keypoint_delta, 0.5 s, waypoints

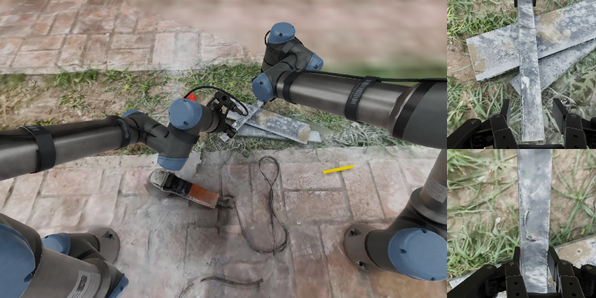R 161 686 545, -3 100 -2, 73 0 -69, 34. L 4 637 378, 37 85 38, 72 0 -69, 52. Camera 743, -2 92 40, 100 2 0

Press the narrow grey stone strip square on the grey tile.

R500502499525499477476499523 L505547496494500507498500497
